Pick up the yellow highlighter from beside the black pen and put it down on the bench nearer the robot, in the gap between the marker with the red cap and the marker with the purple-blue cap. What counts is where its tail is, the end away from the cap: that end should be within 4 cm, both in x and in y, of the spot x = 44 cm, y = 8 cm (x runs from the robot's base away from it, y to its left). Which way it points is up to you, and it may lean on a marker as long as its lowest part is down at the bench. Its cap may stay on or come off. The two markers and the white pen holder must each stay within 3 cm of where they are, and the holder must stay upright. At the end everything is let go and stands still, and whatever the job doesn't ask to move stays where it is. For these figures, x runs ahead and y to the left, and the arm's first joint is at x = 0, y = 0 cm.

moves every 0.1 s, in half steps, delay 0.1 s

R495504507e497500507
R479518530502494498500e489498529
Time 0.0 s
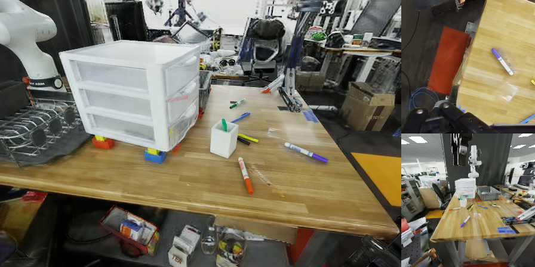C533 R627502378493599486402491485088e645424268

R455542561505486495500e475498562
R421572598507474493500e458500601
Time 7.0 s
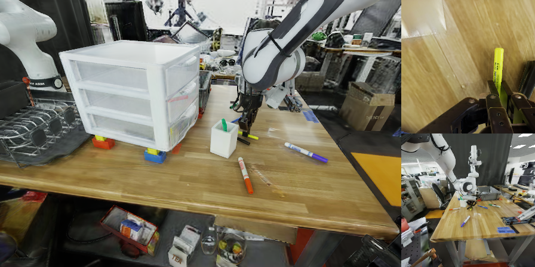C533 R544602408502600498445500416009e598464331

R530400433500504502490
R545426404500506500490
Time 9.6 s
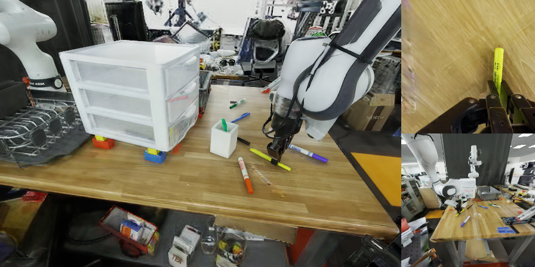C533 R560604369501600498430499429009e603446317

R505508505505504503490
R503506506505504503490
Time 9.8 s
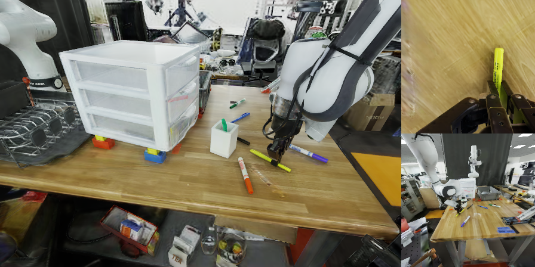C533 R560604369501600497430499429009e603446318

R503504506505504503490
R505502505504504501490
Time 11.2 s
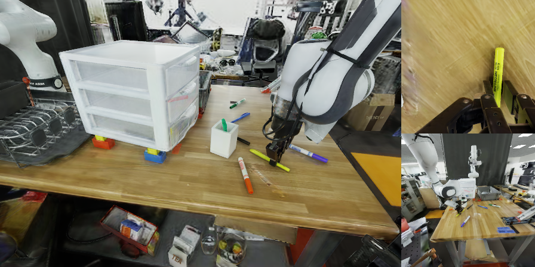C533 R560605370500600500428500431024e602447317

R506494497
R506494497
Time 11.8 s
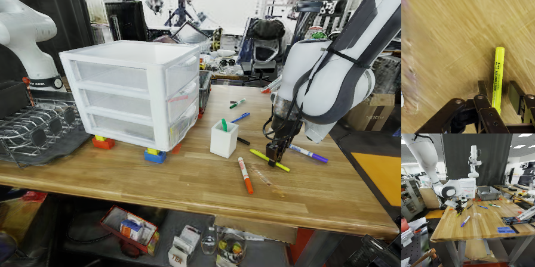C533 R560604370499600500428500431031e602446317

R510408490
R514408485
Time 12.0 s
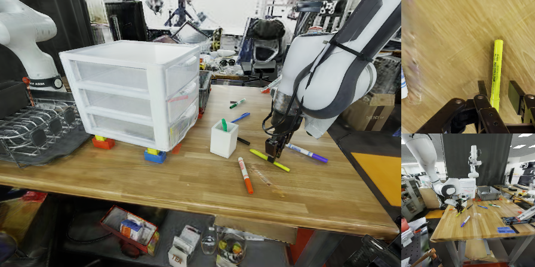C533 R559600371499600501428500431031e603444315

R515420483
R517434481
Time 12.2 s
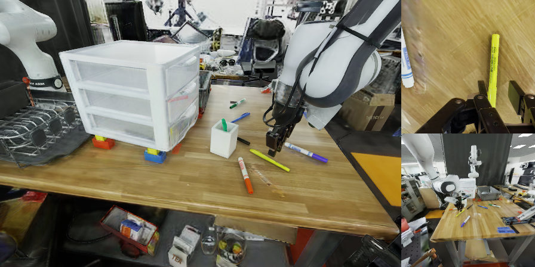C533 R559595372498600502428500431031e606441312

R517448481495498497500
R517458483495498497500
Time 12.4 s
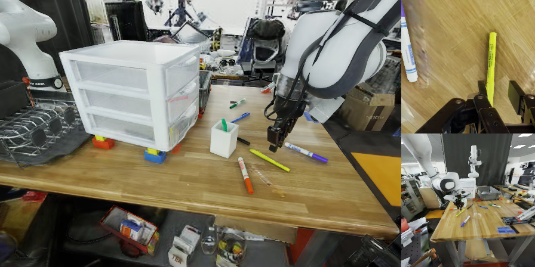C533 R559591372498600502428500431031e607439310

R517468483495498497500
R517476485495498497500
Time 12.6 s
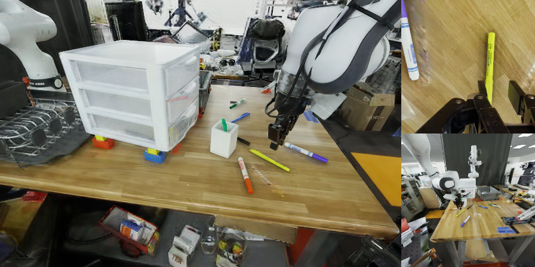C533 R559589371498600501428500431031e608438309

R517480485495498497500
R515482485495498497500
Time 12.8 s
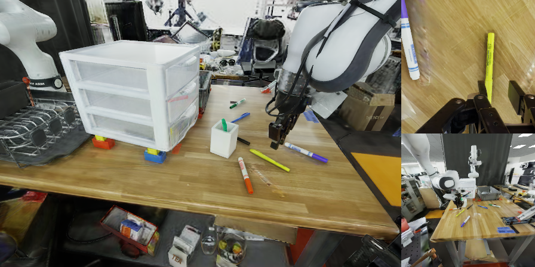C533 R559589371498600501428500431031e609438308

R515482485
R514482487
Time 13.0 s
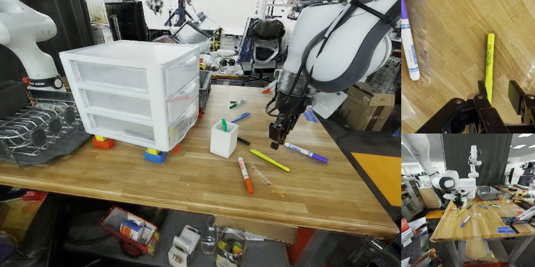C533 R559589371498600501428500431031e609438308

R512482490
R509486494
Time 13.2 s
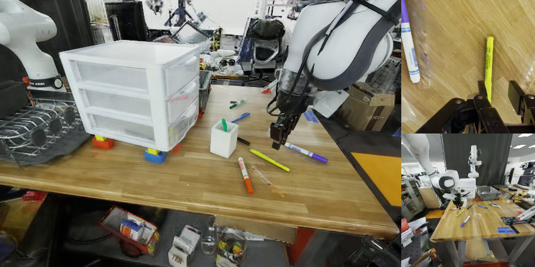C533 R560588370499600500428499431031e609437308

R507492497
R506498499
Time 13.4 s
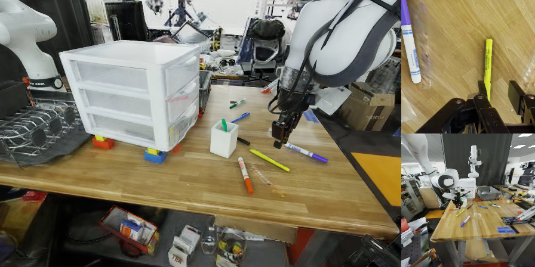C533 R560586369499600500428499430031e610436307

R502502502
R500504502
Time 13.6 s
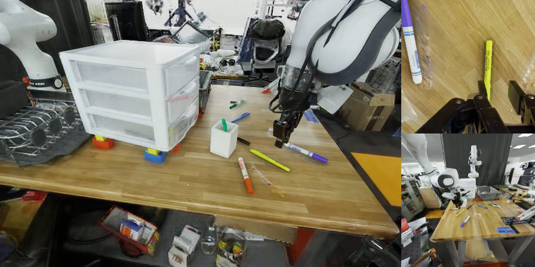C533 R561586369500600499429499430031e611436306

R498504502
R496504503
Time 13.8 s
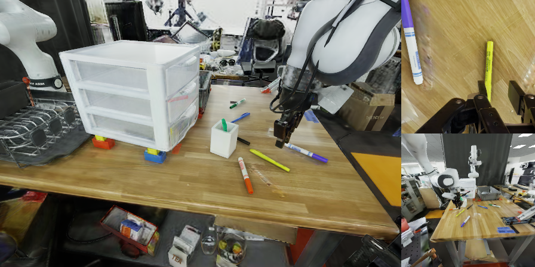C533 R561586369500600499428499430031e611436306

R496504503
R496504501
R496504501
R496504503
R496504503
R496504503
R496504503
R496504503
R496504503
R497502505
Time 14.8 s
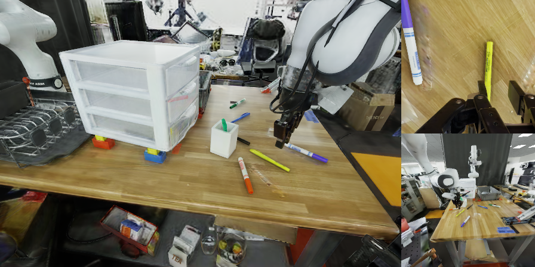C533 R561586369500600499429499430031e611436306

R497502505
R497500505
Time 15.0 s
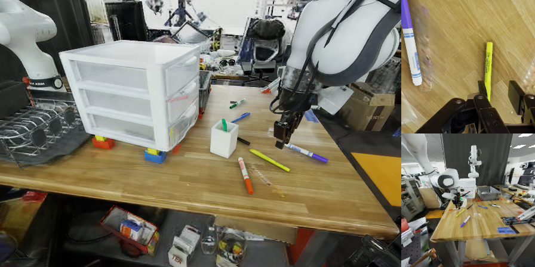C533 R561586369500600499429499430031e611436306

R497500505
hold
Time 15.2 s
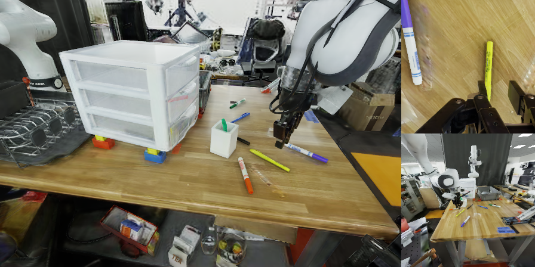C533 R561586369500600499429499430031e611436307

hold
hold
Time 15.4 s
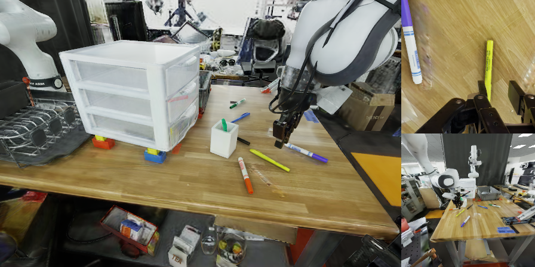C533 R561586369500600499429499430031e611436307

hold
hold
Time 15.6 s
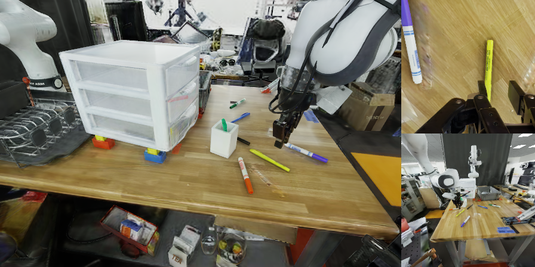C533 R561586369500600499429499430031e611436307

hold
hold
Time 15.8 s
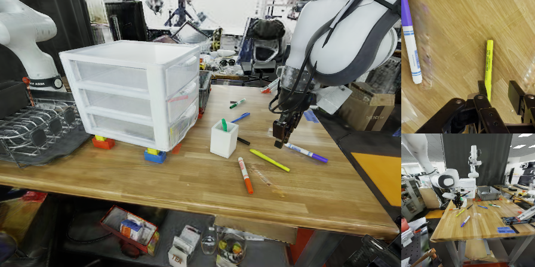C533 R561586369500600499429499430031e610436307

hold
hold
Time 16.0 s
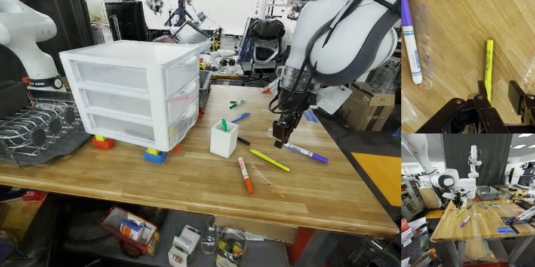C533 R561586369500600499429499430031e610436307

hold
hold
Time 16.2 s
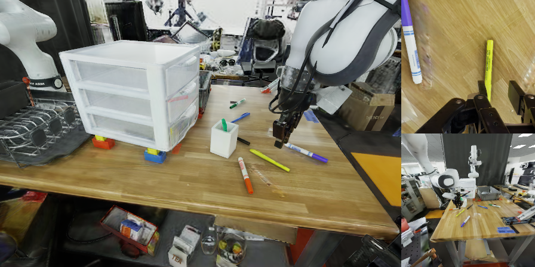C533 R561586369500600499429499430031e610436307

hold
hold
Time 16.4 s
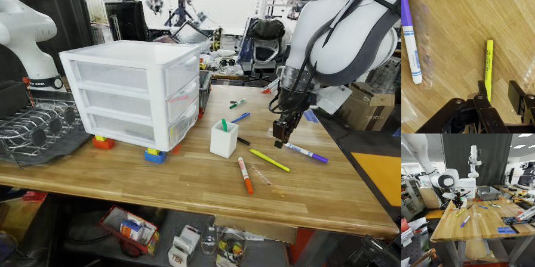C533 R561586369500600499429499430031e610436307

hold
hold
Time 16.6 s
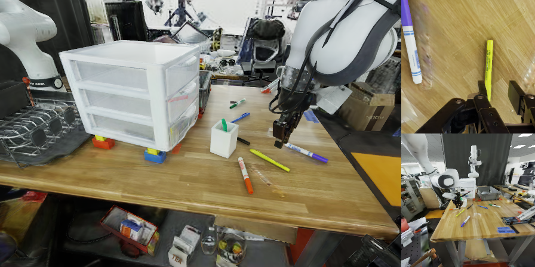C533 R561586369500600499429499430031e610436307

done
